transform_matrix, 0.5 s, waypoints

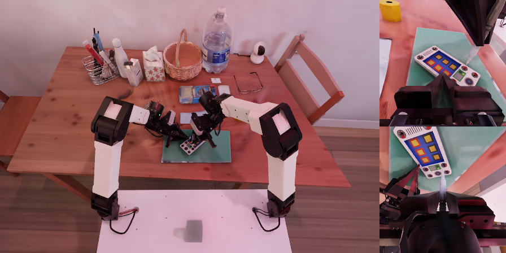R 264 -3 86, -25 53 -81, -91 -42 0, 11. L 311 23 25, -21 -89 -41, -97 15 17, 0. Camera -165 32 923, 51 -2 -86, -1 -100 2
right matrix: 0.344 -0.906 -0.249 0.264 -0.736 -0.424 0.527 -0.003 -0.583 0.002 -0.813 0.086; gripper: 0.011
left matrix: 0.089 -0.974 -0.208 0.311 -0.432 0.150 -0.889 0.023 0.897 0.169 -0.408 0.025; gripper: 0.000

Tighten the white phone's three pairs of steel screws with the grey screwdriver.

right matrix: 0.348 -0.903 -0.253 0.265 -0.736 -0.431 0.522 -0.007 -0.580 0.005 -0.815 0.070; gripper: 0.000
left matrix: 0.086 -0.977 -0.196 0.313 -0.461 0.136 -0.877 0.026 0.883 0.165 -0.439 0.017
